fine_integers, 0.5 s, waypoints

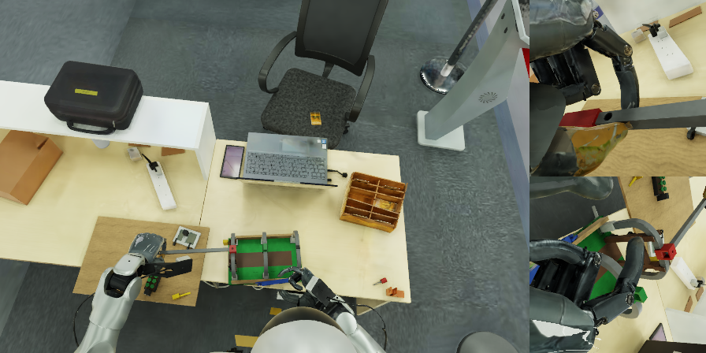R 276 -9 233, -11 99 -1, 99 11 7, 35, tips 26 107 127, 18 148 136, 2 107 74, -19 110 78, -39 109 74. L 369 377 164, 1 0 -100, -100 -9 -1, 10, tips 56 -119 110, 55 -137 127, 28 -105 68, 7 -114 72, -12 -119 68. Camera 74 43 1320, 46 1 -89, 5 -100 1
27569,-935,23282,-10947,-13206,-11724,3534,2607,10654,12735,1816,14810,13641,201,10713,7396,-1948,10996,7782,-3949,10862,7424,36902,37676,16353,-23198,21101,-36,1042,5576,-11863,10960,5517,-13671,12693,2843,-10523,6760,734,-11432,7207,-1236,-11946,6817

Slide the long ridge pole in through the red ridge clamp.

27570,-935,23284,-10929,-13208,-11728,4005,2618,10693,12713,1814,14730,13625,201,10713,7396,-1948,11000,7766,-3948,10862,7423,36991,36521,16338,-23311,21050,56,0,5574,-11844,10978,5514,-13657,12688,2843,-10523,6760,734,-11434,7194,-1236,-11947,6812
